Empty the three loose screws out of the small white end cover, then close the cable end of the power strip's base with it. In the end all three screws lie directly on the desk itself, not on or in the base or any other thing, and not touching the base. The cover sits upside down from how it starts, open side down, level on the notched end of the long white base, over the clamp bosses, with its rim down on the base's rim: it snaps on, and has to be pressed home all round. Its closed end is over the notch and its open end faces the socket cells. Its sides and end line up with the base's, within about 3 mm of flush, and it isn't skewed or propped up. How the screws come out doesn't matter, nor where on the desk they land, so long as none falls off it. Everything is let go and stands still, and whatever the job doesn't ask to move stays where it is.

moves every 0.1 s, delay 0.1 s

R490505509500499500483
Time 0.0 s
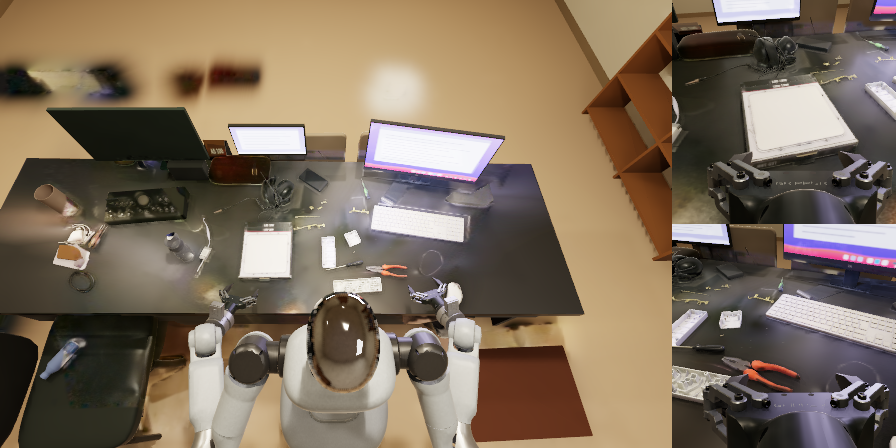C563 R589816345474558577595501531102e589780200 L420820339519559578598498478102e425770191

R480510517500499500483
R474511521500498501488
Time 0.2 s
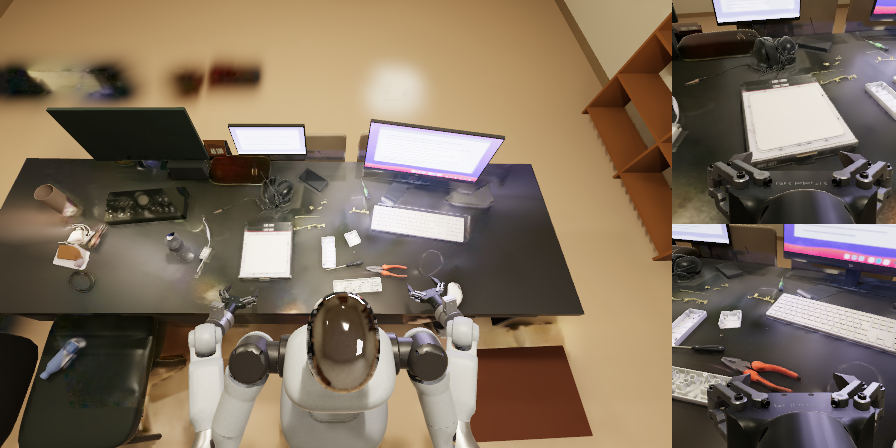C563 R585819349474558577595501531088e590782202 L420820339519559578598498478102e425770191

R474511521e520509517
R475511521e521508518
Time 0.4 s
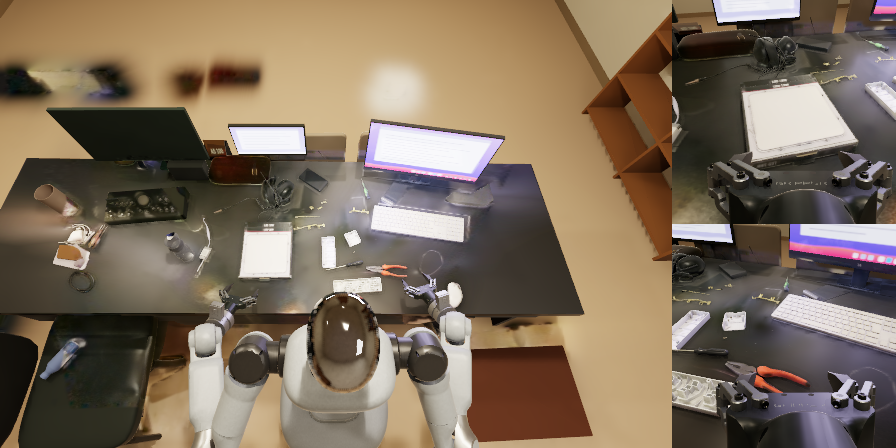C563 R581821353474558577595501531086e593784206 L420820339519559578598498478102e425770191

R473513519500497500500
R473512521
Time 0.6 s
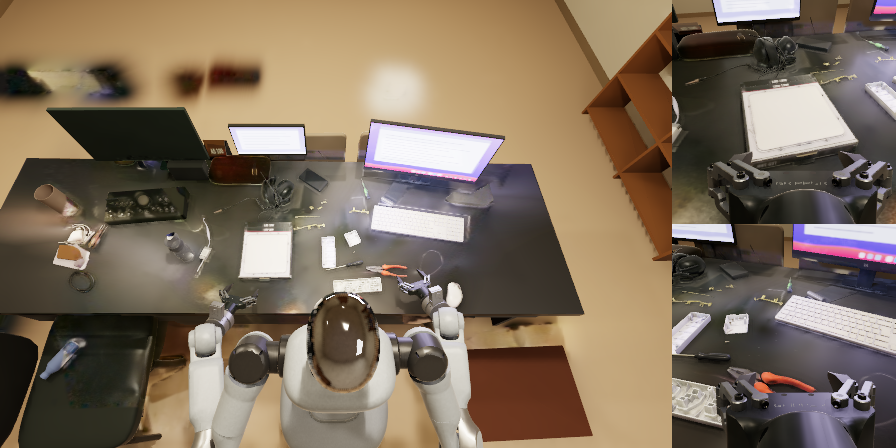C563 R577823356473558577595501532086e596786209 L420820339519559578598498478102e425770191

R474512521
R473511521500498500500e511515524
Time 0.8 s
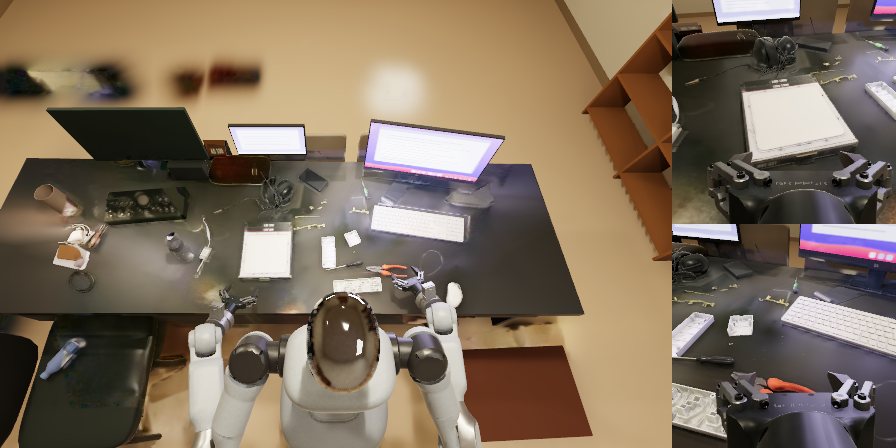C563 R572825361472558577594501533086e597790213 L420820339519559578598498478102e425770191

R474511521e513513525
R474512520
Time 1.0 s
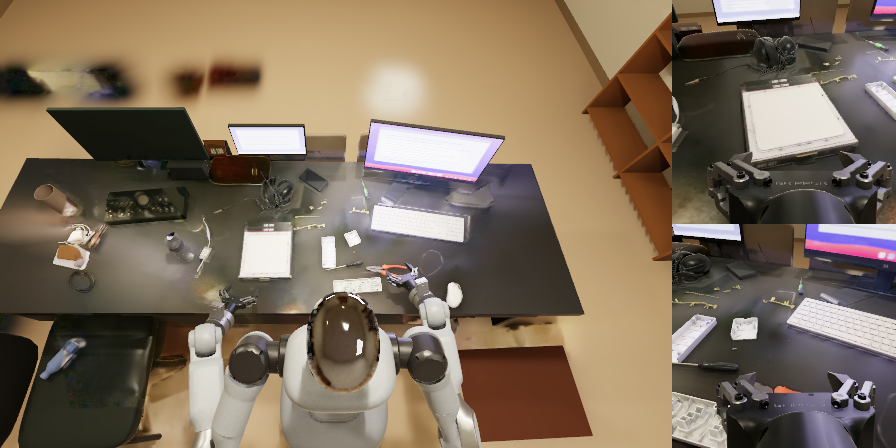C563 R567827365472558577594501534086e599793218 L420820339519559578598498478102e425770191

R474512520500498501500
R474512521
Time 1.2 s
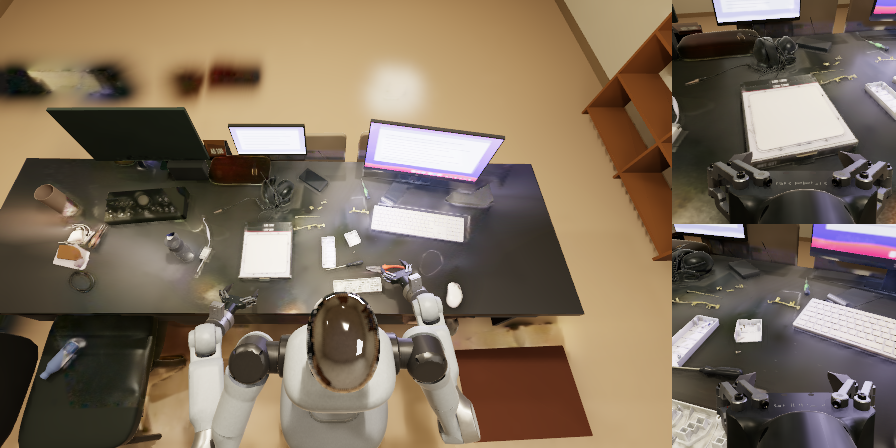C563 R561830369471558576594501535086e599796223 L420820339519559578598498478102e425770191

R476512521500499500500e503514527
R474512520500498500500e508511529
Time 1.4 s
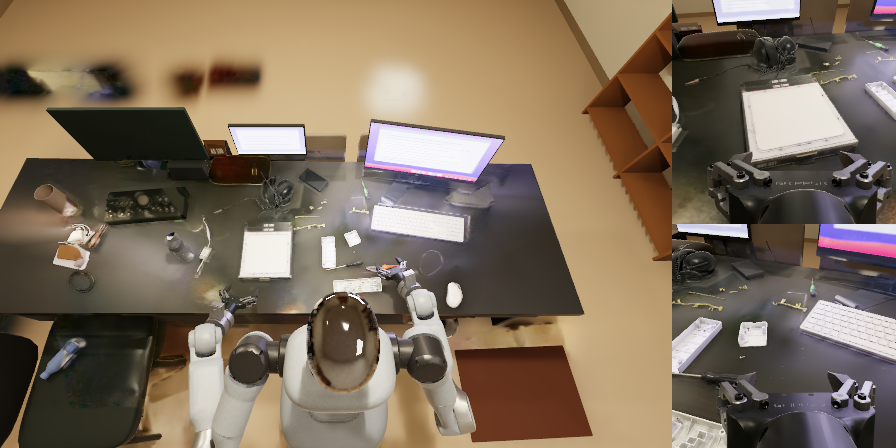C563 R557832373471557576594501535086e599800229 L420820339519559578598498478102e425770191

R475513520
R475513521500498500500
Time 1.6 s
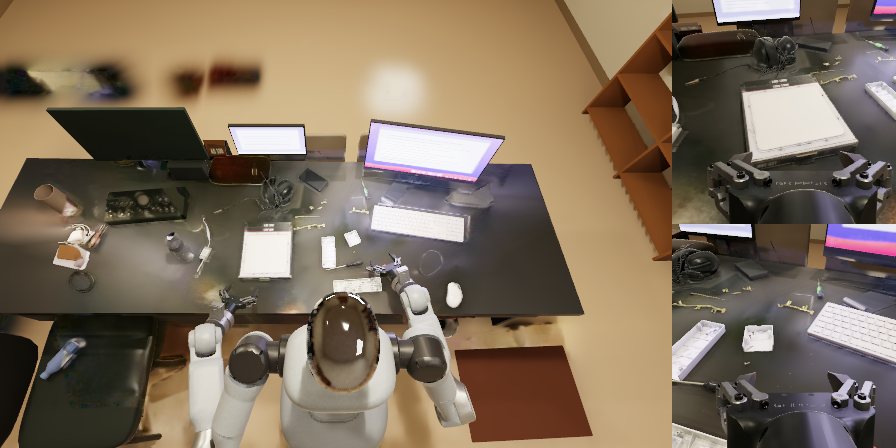C563 R552834378470557576593501536086e600802234 L420820339519559578598498478102e425770191

R475513521
R477513521500498500500
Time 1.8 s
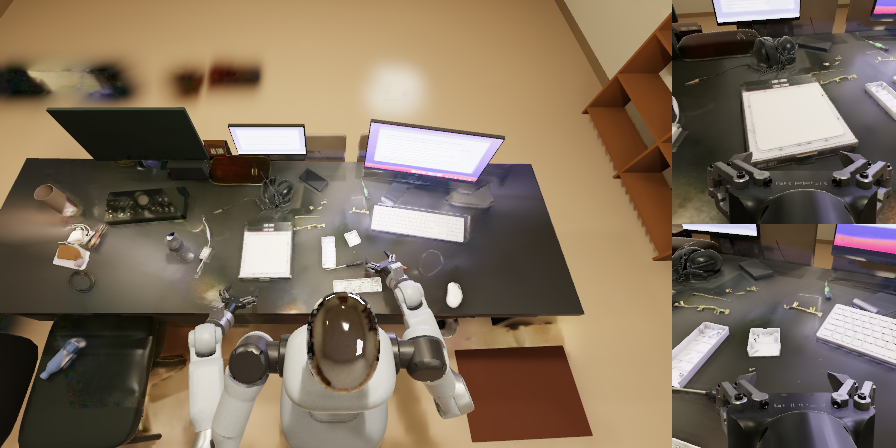C563 R546837383469557576593500538086e600805242 L420820339519559578598498478102e425770191

R476514521
R479513520
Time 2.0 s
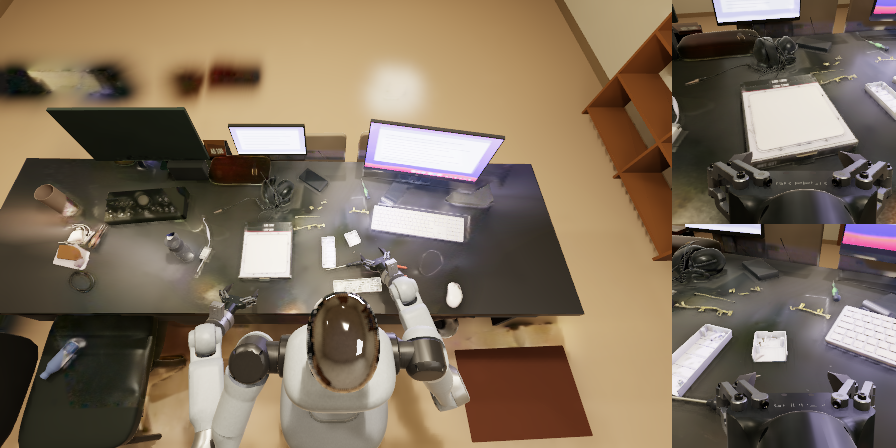C563 R541840387468557575592500539086e598807247 L420820339519559578598498478102e425770191

R481511517e499506523
R486509514500499500500e505502521
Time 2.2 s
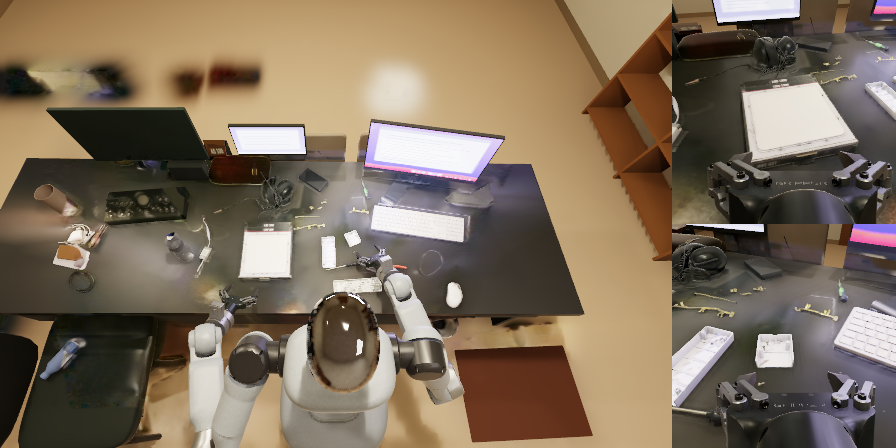C563 R538842390468557575592501539086e597809250 L420820339519559578598498478102e425770191

R493506508
R494504506
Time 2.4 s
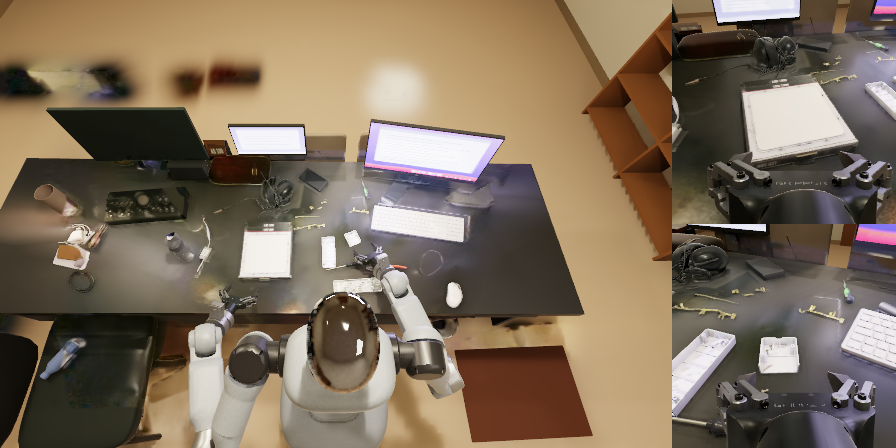C563 R535844393467557575592500540086e597809254 L420820339519559578598498478102e425770191

R493504507
R492505507500499500500e506499512
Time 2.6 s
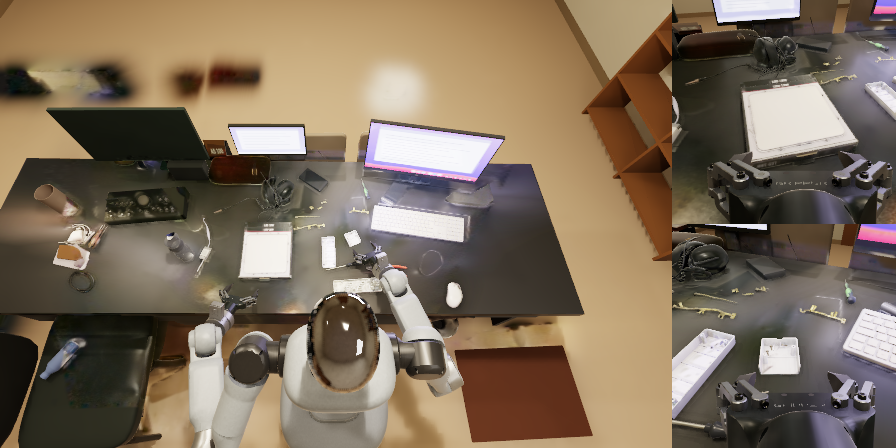C563 R534844394467557575592500540086e597810256 L420820339519559578598498478102e425770191

R494504506e510497512
R497504505
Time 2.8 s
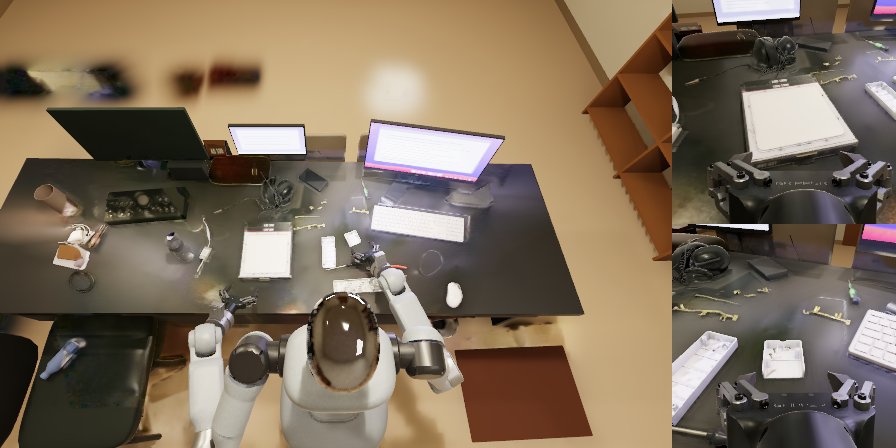C563 R533845395467557575592501540086e598810258 L420820339519559578598498478102e425770191

R496503504
R497503504
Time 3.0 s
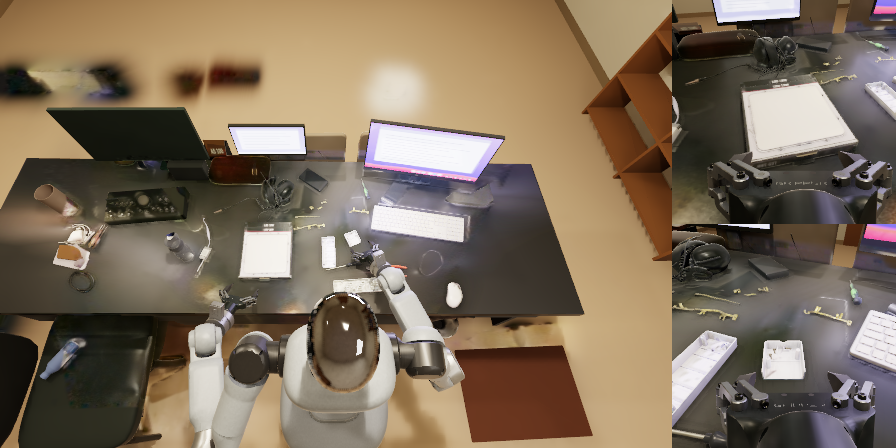C563 R532846396467557575591500541086e599809260 L420820339519559578598498478102e425770191

R496502504e509497509
R496502504e512495511
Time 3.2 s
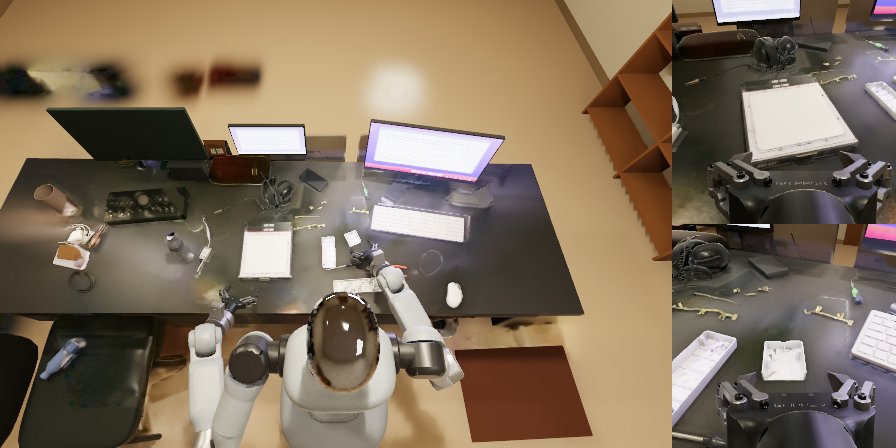C563 R531846397466557575591501540086e599809261 L420820339519559578598498478102e425770191

R498502502
hold
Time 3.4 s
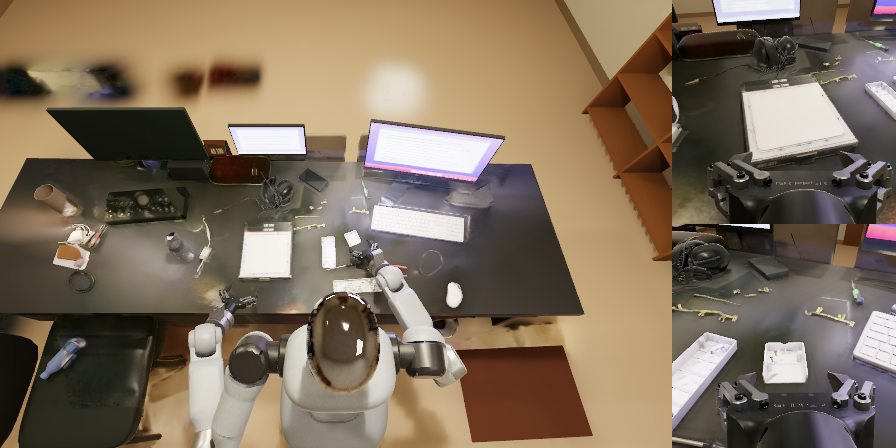C563 R531846398467557575591501540086e601809263 L420820339519559578598498478102e425770191

hold
hold
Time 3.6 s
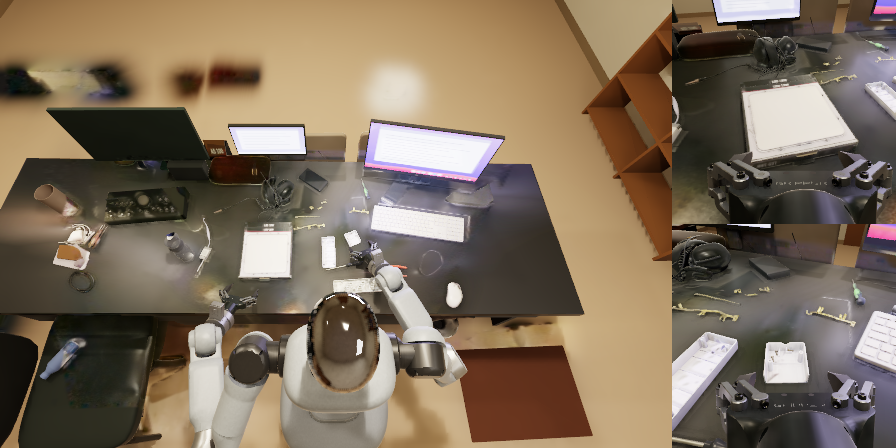C563 R531846398467557575591500541086e601809263 L420820339519559578598498478102e425770191

hold
R494506505500499500500
R488511511
R489512512500499501493 Le487487498
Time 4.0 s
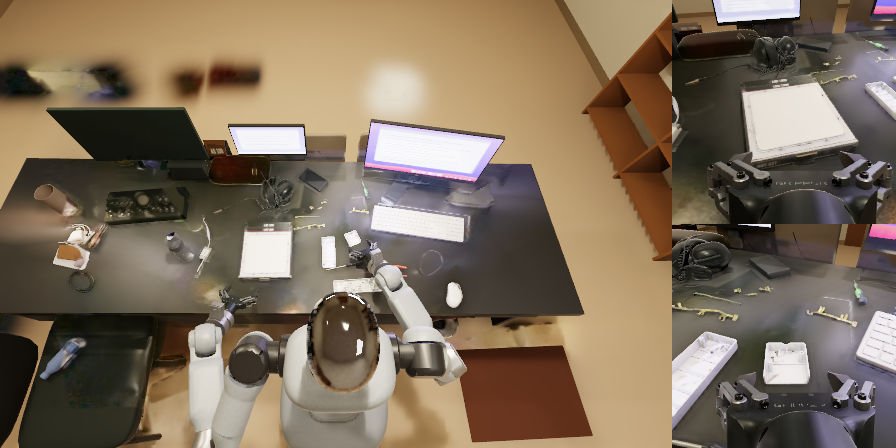C563 R529849400466557575591500541086e600809265 L420820339519559578598498478102e424769191

R492509511500500501493e502499516 Le484483498
R496507508500500500488e506497515 L501502498
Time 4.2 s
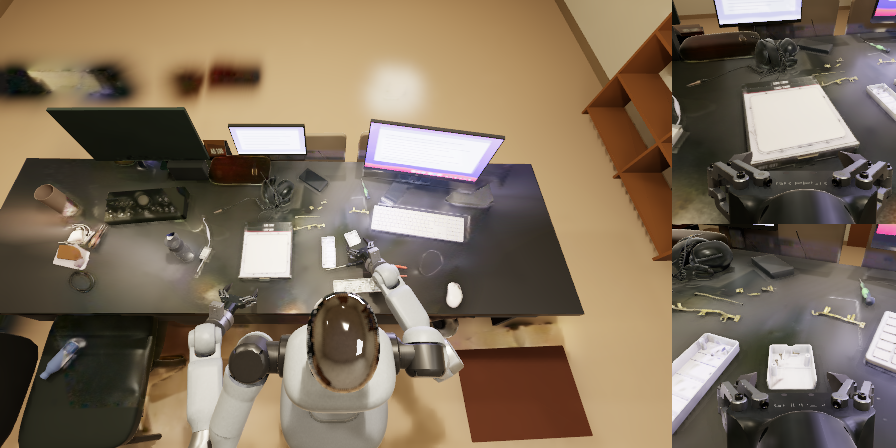C563 R527850402465557575591501541082e599809267 L420820339518559579598498479102e423768191

R497505505500499499491
R499504503500500499468 Le490489499
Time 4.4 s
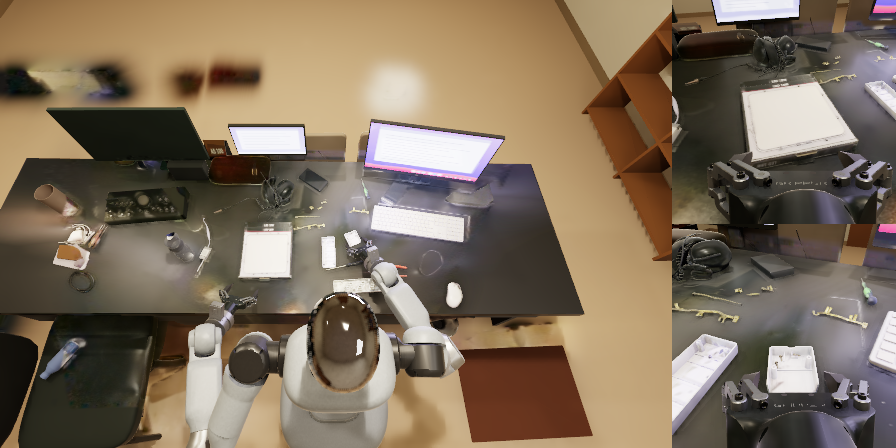C563 R526851403465557575591501542074e600809270 L420820339519559578598498478102e422766191

R499501501500500500472 Le489489499
R499500500500500500482
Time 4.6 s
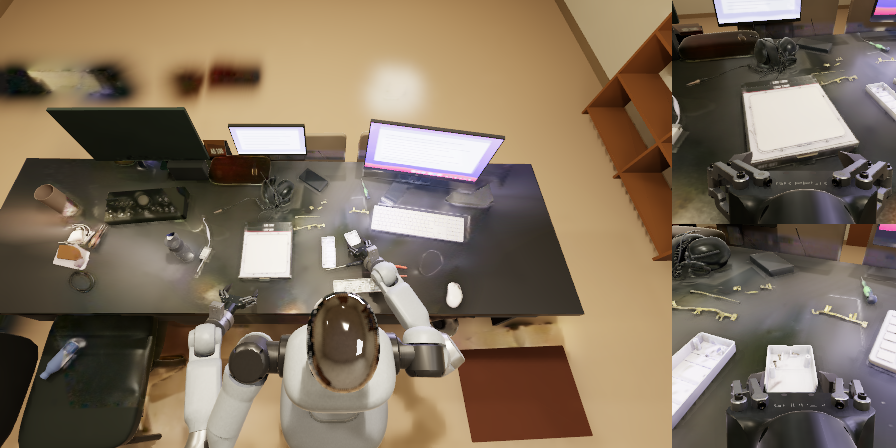C563 R526852404466557575591500541060e600809271 L420820339519559578598498478102e421765191

R499500500500500500487
R499499500500500500487
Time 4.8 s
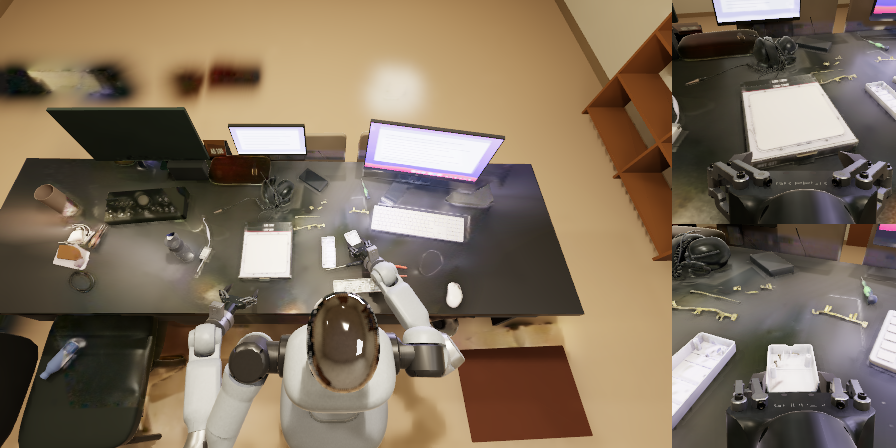C563 R526852404466557575591500541060e600809271 L420820339519559578598498478102e421765191

R499499500500500500487
R495487497503496497490 L508501505502503496485
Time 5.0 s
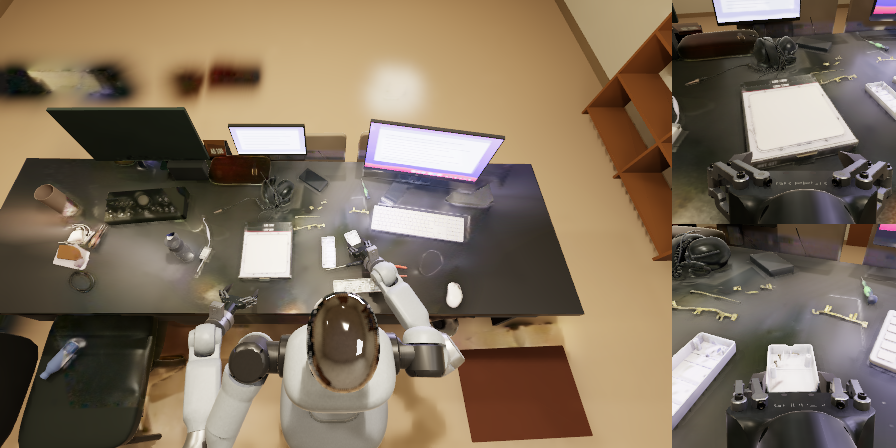C563 R526852404466557575591500541060e601809271 L420820339519559578598498478102e420765191

R491474495507492494490 L515501510504505493485
R488473494511490491490e526485510 L515503512504505492489
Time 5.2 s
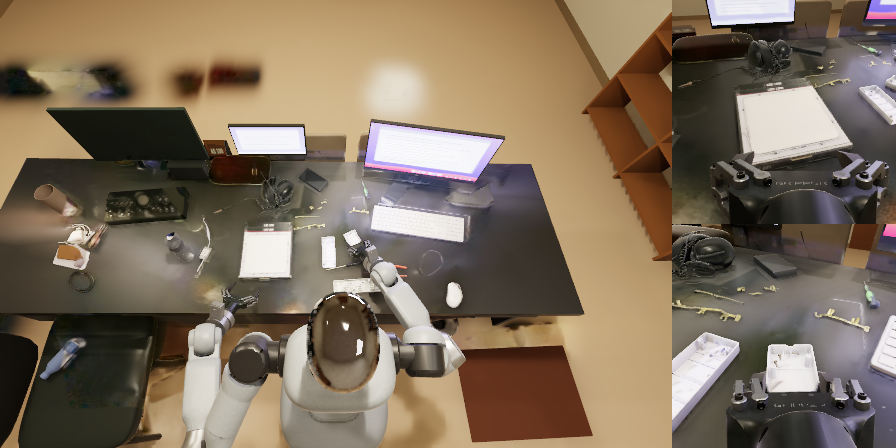C563 R525849403465556575589496545060e602808271 L423820340523557579597495475094e419765192

R486479493512488490490e527483512 L516503512504506491500e481503512
R485485490511487489490 L515503512503506491500e478502513
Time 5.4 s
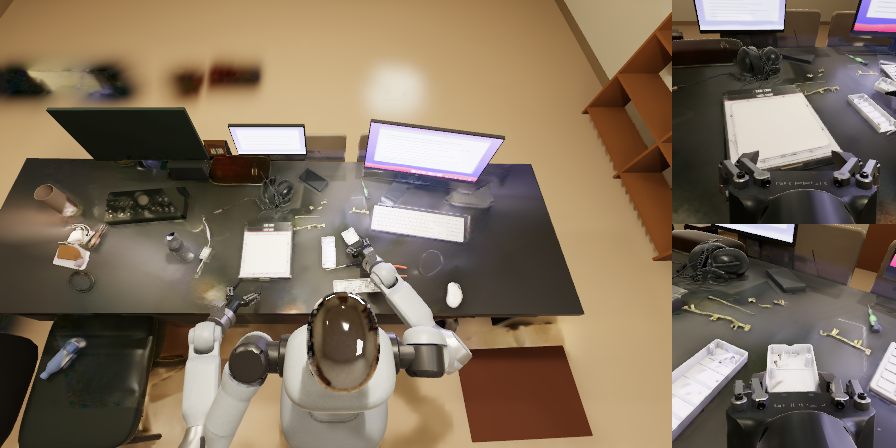C563 R523844402463552577585486550060e607805273 L427820343530552580595489471087e416767194

R485486490512488489490 L513505510502506491500
R482487489512487490490 L513504511502506491500
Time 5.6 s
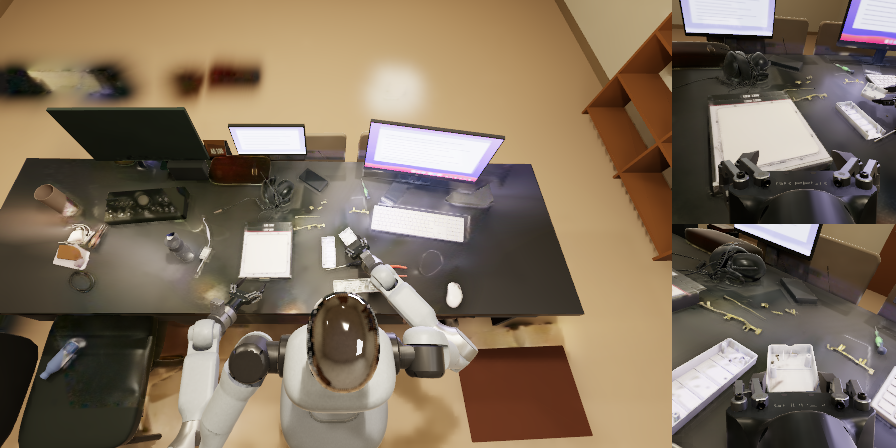C563 R520840400460548578579475556060e611802275 L431820345538548579593484466087e412767197

R482488488511487490490 L512504511502506491500
R483488489512488490490 L513503512502507491500
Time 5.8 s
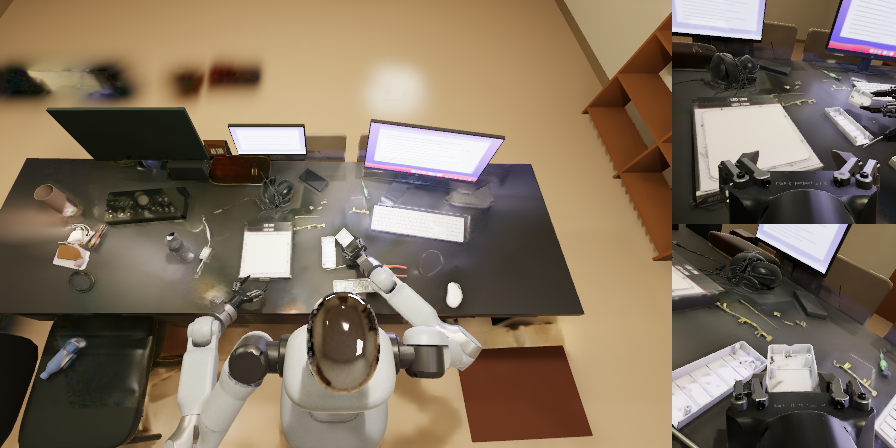C563 R516838398456545578571464560060e614800277 L434821347545544578589478461087e409770200

R481488488512487490490 L512504511501506491500
R481491487511487490490 L512504511501506491500
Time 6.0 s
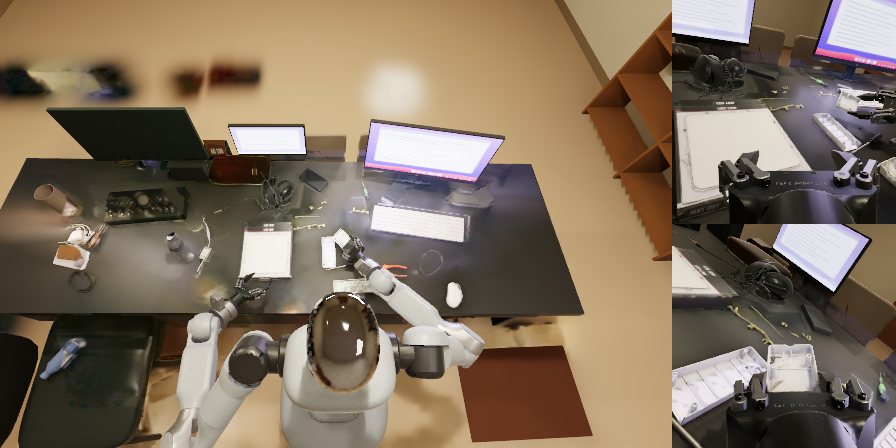C563 R513835396453541578562453562060e617798279 L437821349552539576586473456087e406772204

R482490488512488490490 L513504511500507491500
R481491488512487491490 L511503512500507491500
